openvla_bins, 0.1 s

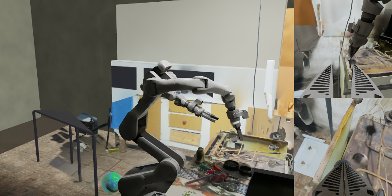R 681 299 1890, 34 92 20, -7 23 -97, 0. L 530 168 2037, 78 45 -44, -57 19 -80, 58. Camera 830, 0 -97 -23

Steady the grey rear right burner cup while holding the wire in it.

128 130 128 128 128 128 0 128 128 128 128 128 128 127
